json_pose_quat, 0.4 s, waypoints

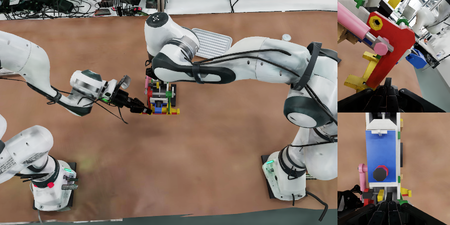R 315 18 294, 1 -2 -100, -8 -100 2, 0. L 237 83 174, -32 -88 -35, -74 0 68, 0. Camera -271 20 1221, 43 -2 -90, -4 -100 0
{"right": {"position": [0.315, 0.018, 0.294], "rotation": [0.011, 0.999, -0.042, 0.004], "gripper": 0.000}, "left": {"position": [0.237, 0.083, 0.174], "rotation": [0.560, 0.696, -0.434, 0.118], "gripper": 0.000}}

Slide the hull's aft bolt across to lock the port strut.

{"right": {"position": [0.312, 0.019, 0.285], "rotation": [0.002, 0.999, -0.042, 0.007]}, "left": {"position": [0.262, 0.082, 0.175], "rotation": [0.558, 0.692, -0.440, 0.124]}}
